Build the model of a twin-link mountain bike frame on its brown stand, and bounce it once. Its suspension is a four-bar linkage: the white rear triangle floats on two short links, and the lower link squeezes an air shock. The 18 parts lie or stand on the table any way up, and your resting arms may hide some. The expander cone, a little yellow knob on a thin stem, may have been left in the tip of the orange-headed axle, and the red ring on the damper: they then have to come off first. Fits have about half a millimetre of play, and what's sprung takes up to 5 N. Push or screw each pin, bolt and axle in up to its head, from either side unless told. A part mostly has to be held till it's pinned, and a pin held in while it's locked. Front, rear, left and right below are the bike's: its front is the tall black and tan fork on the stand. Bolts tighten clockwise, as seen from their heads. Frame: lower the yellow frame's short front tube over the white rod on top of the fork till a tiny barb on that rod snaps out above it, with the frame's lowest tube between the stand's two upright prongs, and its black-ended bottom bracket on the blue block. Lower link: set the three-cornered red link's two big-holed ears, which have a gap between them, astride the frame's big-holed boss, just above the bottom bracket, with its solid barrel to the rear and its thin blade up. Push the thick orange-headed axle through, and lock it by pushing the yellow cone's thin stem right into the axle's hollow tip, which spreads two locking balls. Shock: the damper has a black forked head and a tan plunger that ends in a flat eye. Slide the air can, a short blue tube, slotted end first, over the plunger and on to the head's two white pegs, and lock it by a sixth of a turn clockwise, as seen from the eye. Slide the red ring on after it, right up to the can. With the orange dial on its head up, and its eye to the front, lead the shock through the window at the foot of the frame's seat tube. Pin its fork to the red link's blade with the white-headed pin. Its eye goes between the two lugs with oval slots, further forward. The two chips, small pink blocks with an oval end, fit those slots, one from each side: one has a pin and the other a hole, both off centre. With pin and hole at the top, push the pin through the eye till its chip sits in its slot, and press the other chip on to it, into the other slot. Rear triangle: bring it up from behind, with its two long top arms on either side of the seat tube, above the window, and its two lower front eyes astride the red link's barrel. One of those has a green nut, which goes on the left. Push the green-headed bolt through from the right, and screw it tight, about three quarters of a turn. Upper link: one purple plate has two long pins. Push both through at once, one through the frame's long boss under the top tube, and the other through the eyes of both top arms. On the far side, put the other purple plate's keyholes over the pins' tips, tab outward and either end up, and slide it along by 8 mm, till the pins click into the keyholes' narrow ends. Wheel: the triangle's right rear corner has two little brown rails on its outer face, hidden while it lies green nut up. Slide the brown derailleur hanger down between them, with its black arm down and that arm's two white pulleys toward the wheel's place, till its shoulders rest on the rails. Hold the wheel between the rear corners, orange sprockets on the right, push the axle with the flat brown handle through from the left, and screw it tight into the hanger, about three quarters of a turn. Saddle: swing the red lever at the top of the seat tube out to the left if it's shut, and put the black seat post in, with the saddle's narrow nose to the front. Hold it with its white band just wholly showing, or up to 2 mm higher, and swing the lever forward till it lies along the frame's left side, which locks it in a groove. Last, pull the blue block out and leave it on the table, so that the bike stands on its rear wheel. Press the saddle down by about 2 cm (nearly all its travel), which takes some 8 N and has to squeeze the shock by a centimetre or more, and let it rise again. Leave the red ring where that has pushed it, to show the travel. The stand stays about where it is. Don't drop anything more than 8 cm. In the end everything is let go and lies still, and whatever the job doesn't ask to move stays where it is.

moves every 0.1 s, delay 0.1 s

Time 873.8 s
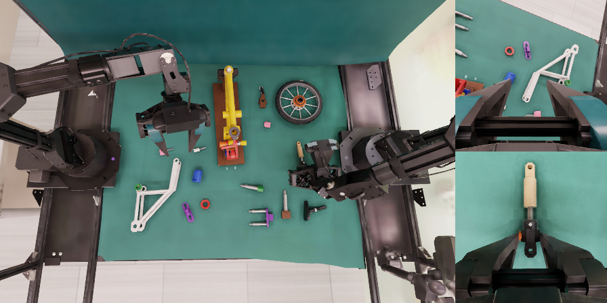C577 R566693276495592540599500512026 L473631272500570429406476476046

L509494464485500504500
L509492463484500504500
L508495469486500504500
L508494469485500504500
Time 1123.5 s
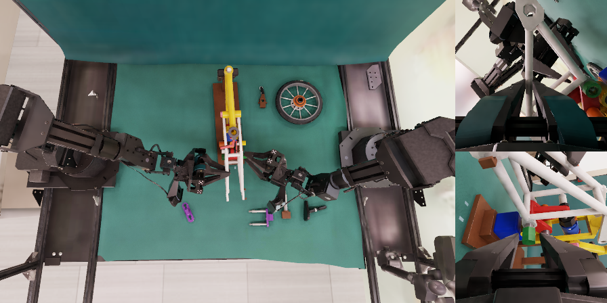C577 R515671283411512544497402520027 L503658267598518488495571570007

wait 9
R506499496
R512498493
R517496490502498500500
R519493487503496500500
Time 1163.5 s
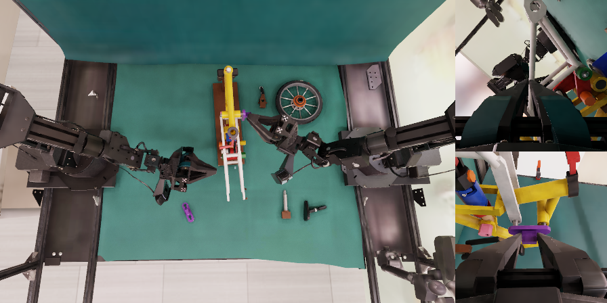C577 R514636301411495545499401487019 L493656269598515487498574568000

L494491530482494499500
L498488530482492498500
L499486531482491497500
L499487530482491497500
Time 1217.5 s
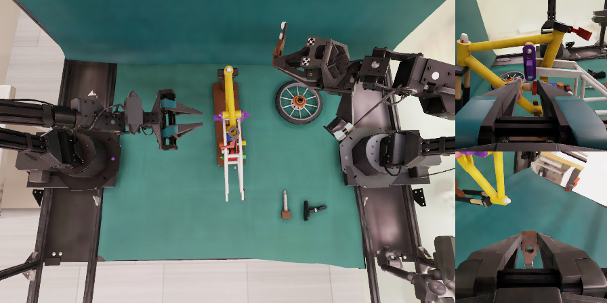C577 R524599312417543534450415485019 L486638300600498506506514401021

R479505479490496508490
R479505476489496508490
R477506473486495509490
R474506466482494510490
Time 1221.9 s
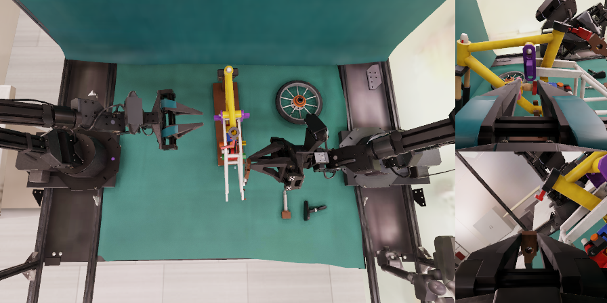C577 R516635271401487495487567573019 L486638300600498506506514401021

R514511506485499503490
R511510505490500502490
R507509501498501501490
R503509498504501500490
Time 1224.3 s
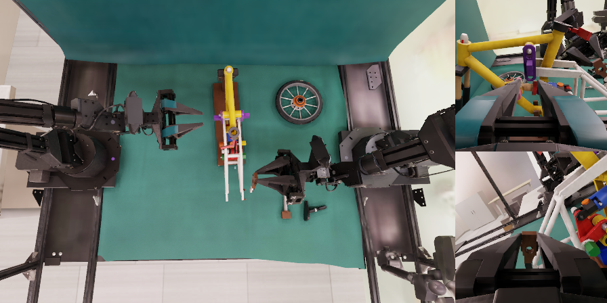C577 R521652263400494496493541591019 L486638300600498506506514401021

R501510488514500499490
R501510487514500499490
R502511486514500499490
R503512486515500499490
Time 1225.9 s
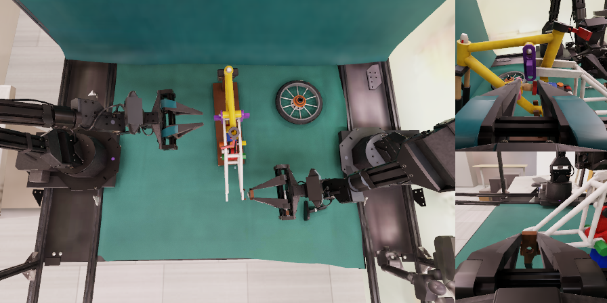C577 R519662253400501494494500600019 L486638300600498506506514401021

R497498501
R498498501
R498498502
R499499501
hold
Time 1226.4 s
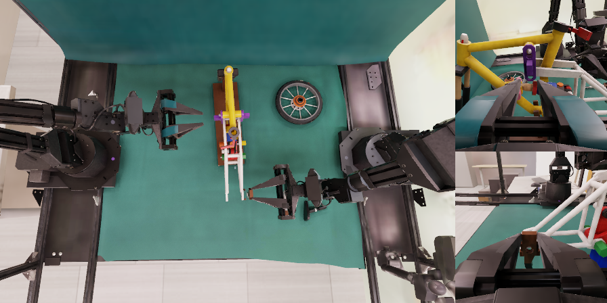C577 R518662254400501494494500600019 L486638300600498506506514401021

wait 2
R500500499501499500490
R500501499
R498501499
R497500500
R495501500
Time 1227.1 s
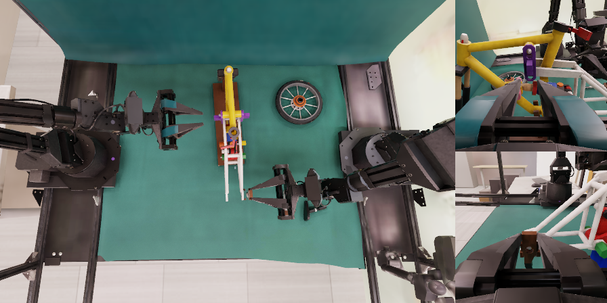C577 R518662254400501494494500600019 L486638300600498506506514401021

R495502501
R496502500
R497502500
R497502500
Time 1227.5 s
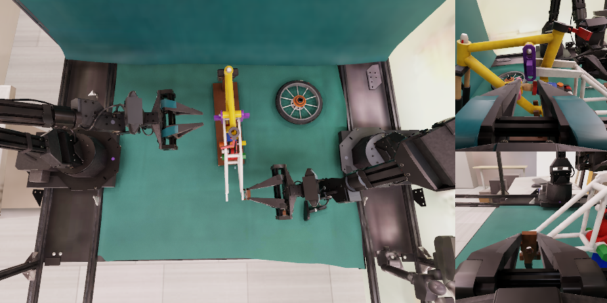C577 R516662254400501494494500600019 L486638300600498506506514401021

R498502500
R499502500
hold
hold
hold
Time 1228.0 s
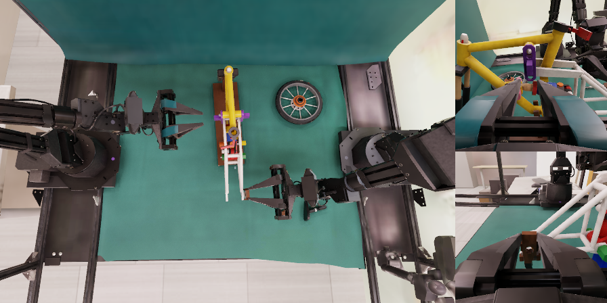C577 R516662254400501494494500600019 L486638300600498506506514401021

hold
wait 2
R498501500501500501490
R498502501
R497502501501501500490
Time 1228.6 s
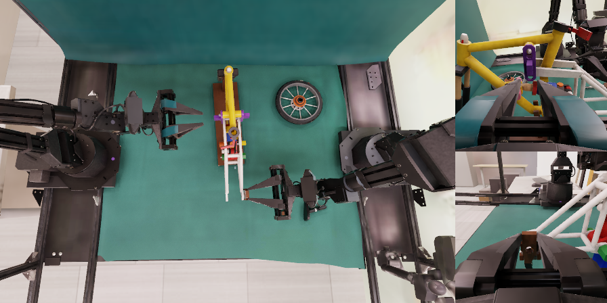C577 R515663253400501494494499600019 L486638300600498506506514401021

R497501500
R498501500
hold
hold
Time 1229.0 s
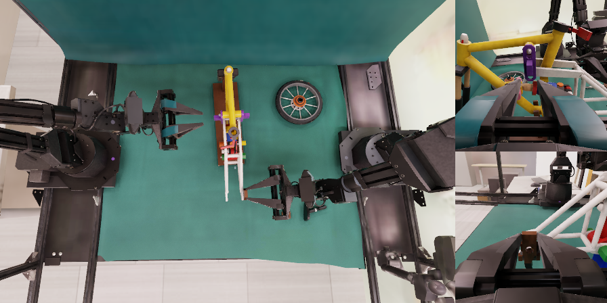C577 R515663254400501495494498600019 L486638300600498506506514401021

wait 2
R499500500
R499500499501500500490
R499501499
R500503499
R500503499
R500503499
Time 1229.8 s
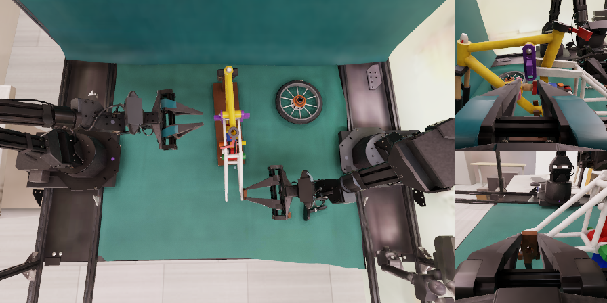C577 R514664254400501495495497600019 L486638300600498506506514401021

R500503499
R500505499
R501506499
R500500500
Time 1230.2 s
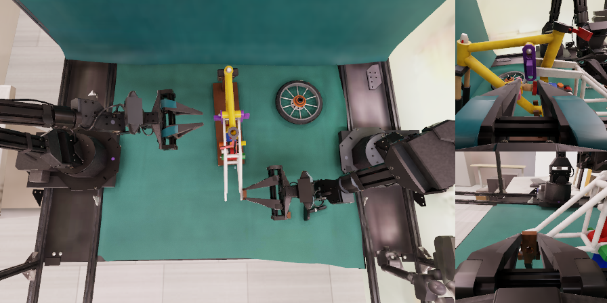C577 R514664254400500495495497600019 L486638300600498506506514401021

R500500500500500500490
hold
hold
hold
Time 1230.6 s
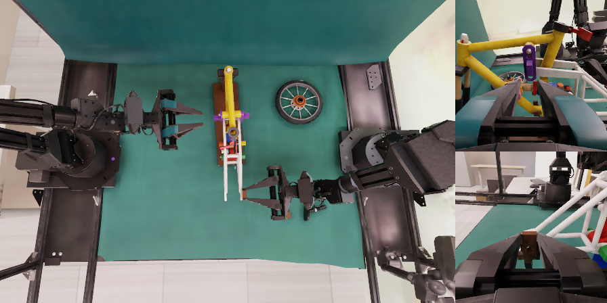C577 R514664254400500495495497600019 L486638300600498506506514401021

hold
R500500500
hold
R500499499
R500499498
R499499498
R500499499
R500499499
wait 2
R500498499
hold
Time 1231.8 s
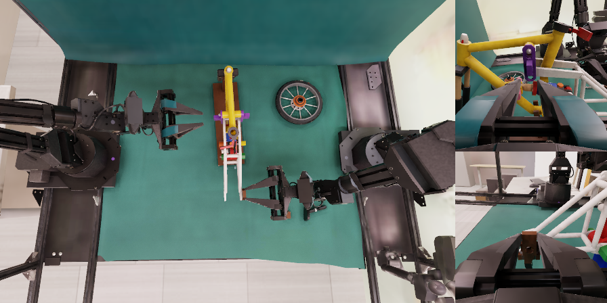C577 R514664253400500495495497600019 L486638300600498506506514401021

R500498499
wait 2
R500498499
R500498499
R500498500
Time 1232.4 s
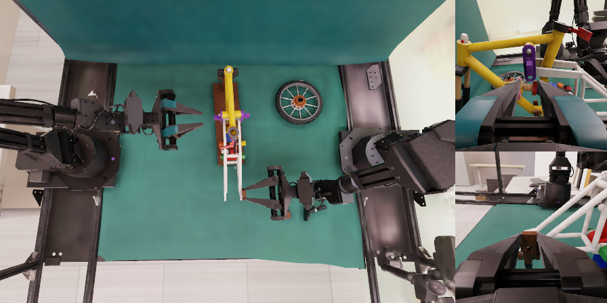C577 R514664253400500495495497600019 L486638300600498506506514401021

R500497499
R500497499
R500498499
R500498499
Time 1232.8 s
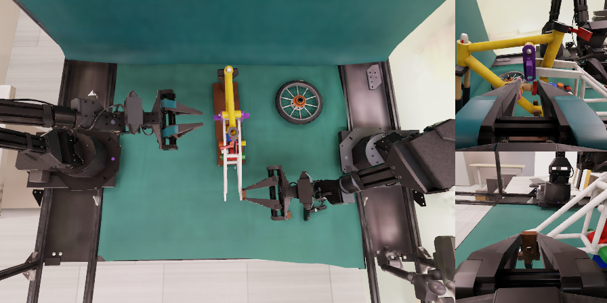C577 R514663253400500495495497600019 L486638300600498506506514401021

R500498499
hold
hold
hold
hold
R499500498
hold
R499500498
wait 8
R500502501
R500503501
R499503501
R499503502
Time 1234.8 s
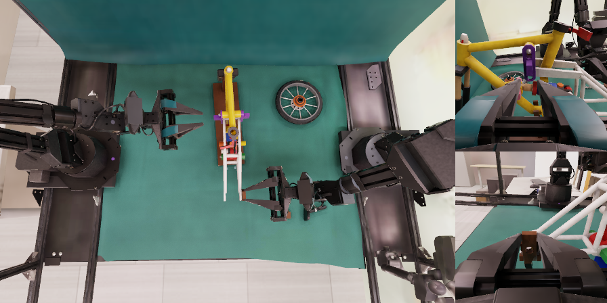C577 R513663253400500495495497600019 L486638300600498506506514401021

R499503502
R499503502
R499504502
R499504502
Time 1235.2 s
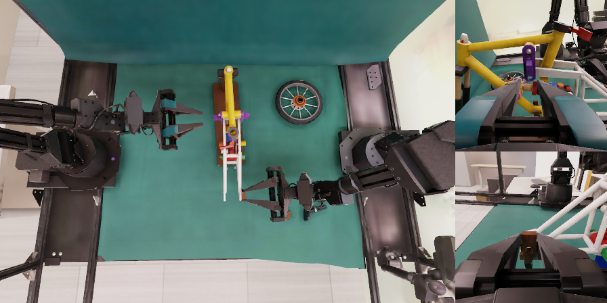C577 R513664253400500495495496600019 L486638300600498506506514401021

R499504503
R499505503
R499505503
R499505503
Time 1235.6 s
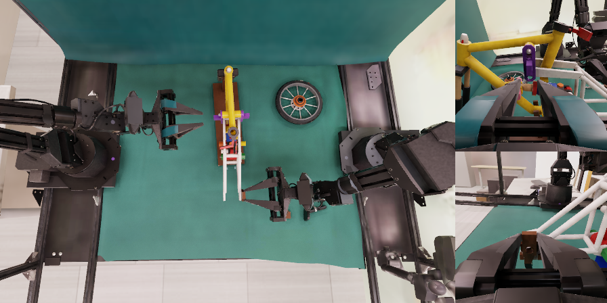C577 R513664253400499495495496600019 L486638300600498506506514401021

R500500500500500500490
R500500500
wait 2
R500500501501500500490
R500500500502500500490
R500500501503500500490
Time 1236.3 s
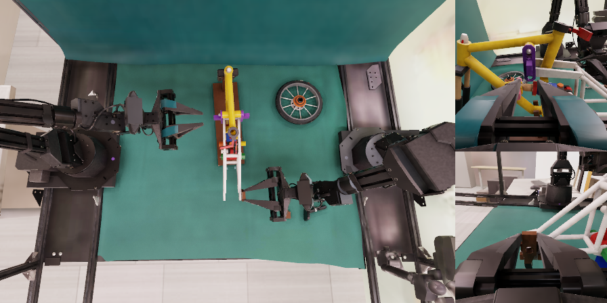C577 R513664252400499495495496600019 L486638300600498506506514401021

R500500502504500500490
R500500501504500500490
R500501502503500500490
R500501502
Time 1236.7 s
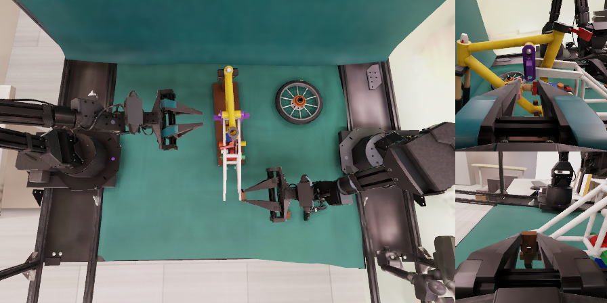C577 R513664252400499494494492599019 L486638300600498506506514401021

R500503503502501499490
R500503503
R500504503
R500505502
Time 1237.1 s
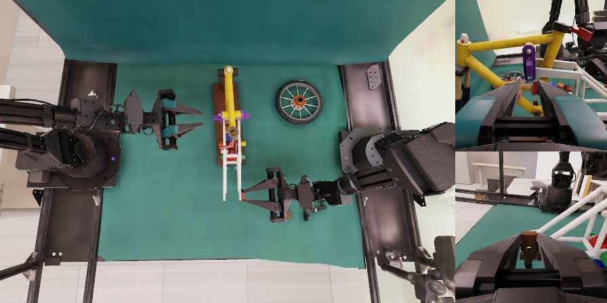C577 R513664252400499494494490599019 L486638300600498506506514401021

R500506502
R500507503
R500506503
R501506503
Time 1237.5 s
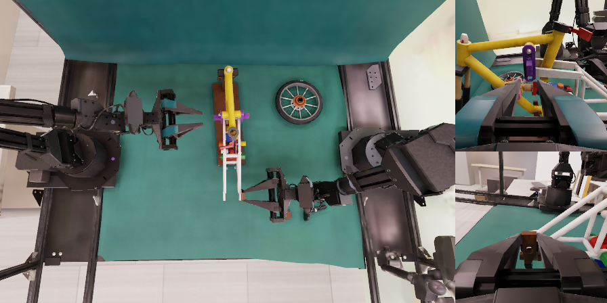C577 R513664252400498494494490599019 L486638300600498506506514401021

R501506503
R500506503
R501506503
R501506503
R501506502
R501505502
R501506502
R500505503
R500505502
R501503503
R501502503
R501499503499500499490
R502499503498500499490
R502498503
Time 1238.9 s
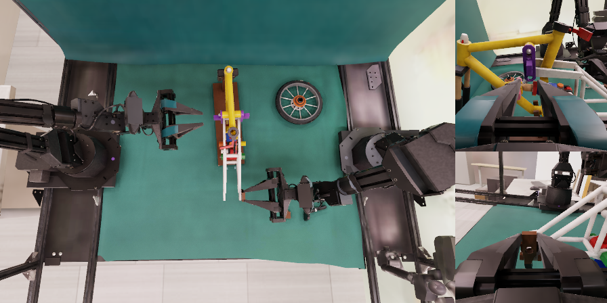C577 R513664252400498494494491599019 L486638300600498506506514401021

R502497503497500500490
R501498503
R502498503
R502498503
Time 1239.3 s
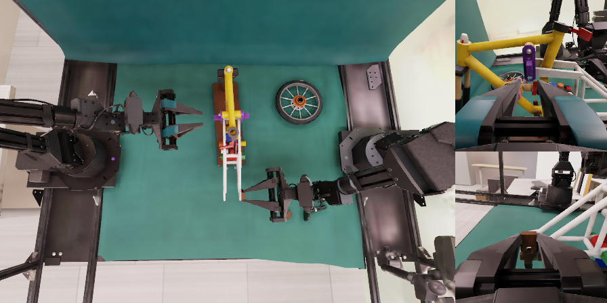C577 R513664252400499494494493600019 L486638300600498506506514401021

R501498503
R501498502
R500499502
R500498502
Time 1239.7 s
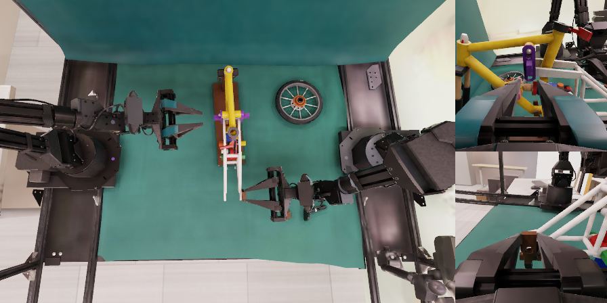C577 R514664253400499494494493600019 L486638300600498506506514401021

hold
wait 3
R500500500
R499502500
R499503500
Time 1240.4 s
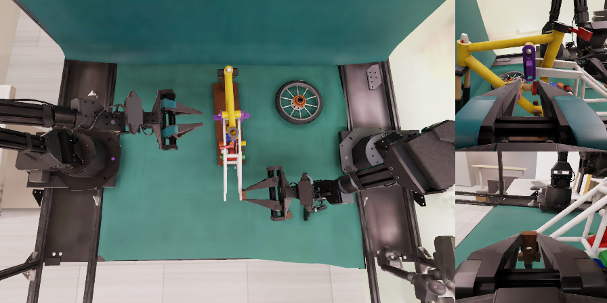C577 R514663253400498494494493600019 L486638300600498506506514401021

R500505499
R499506500
R499508500
R499507500
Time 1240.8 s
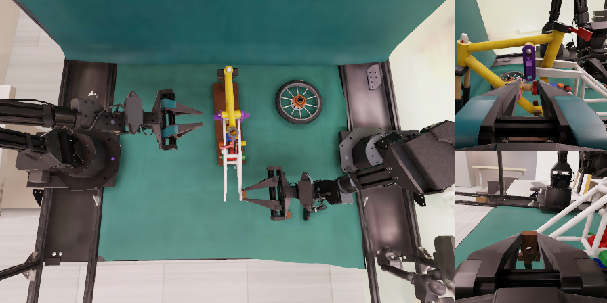C577 R514663253400498494494493600019 L486638300600498506506514401021

R499507500499501499490
R499508499
R499509499499501499490
R499510499498501499490
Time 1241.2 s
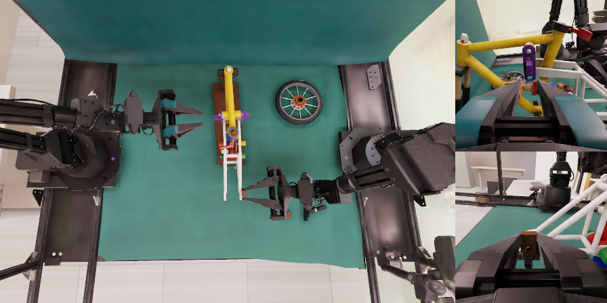C577 R514664253400497495495494600019 L486638300600498506506514401021

R500500500500500500490
R500500500500500500490
hold
hold
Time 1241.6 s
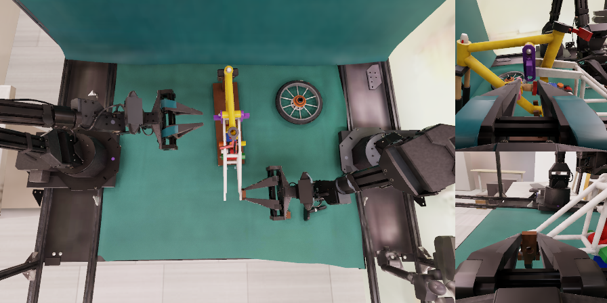C577 R514664253400496495495496600019 L486638300600498506506514401021

hold
R500501499503500500490
R500501498506500500490
R500501497508500500490
R500501495508500500490
R499501495507500500490
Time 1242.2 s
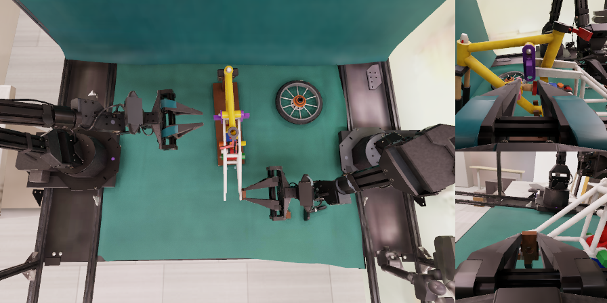C577 R514664253400497495496488599019 L486638300600498506506514401021

R499502495505500500490
R499502495
R499502496
R499502496
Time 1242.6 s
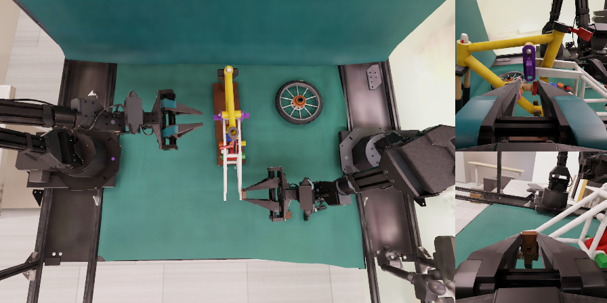C577 R514664253400497496496484599019 L486638300600498506506514401021

R499502496
R499502496
R500501496
R500501497
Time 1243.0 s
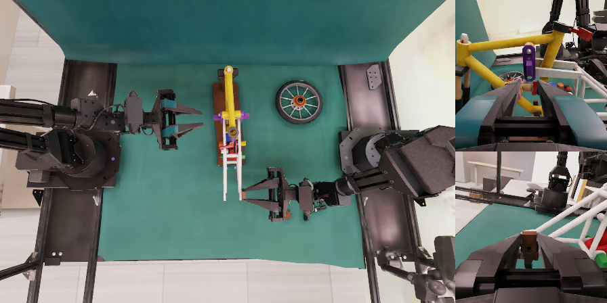C577 R513664253400497496497484599019 L486638300600498506506514401021

R500501497
R500501498
R500501498
R500501498
R501501498
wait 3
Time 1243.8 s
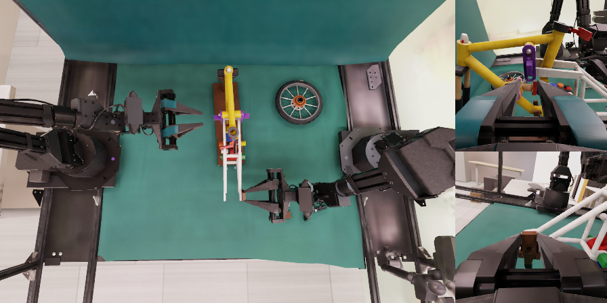C577 R513665252400497495496483599019 L486638300600498506506514401021

hold
R500499502497500500490
R500498503494500500490
R500498504492500500490
R500498505491500500490
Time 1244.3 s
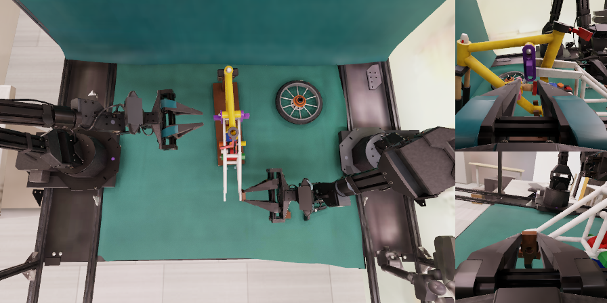C577 R513665252400497495496487599019 L486638300600498506506514401021

R501500504493500500490
R501501504494500500490
R501502504496500500490
R501503503
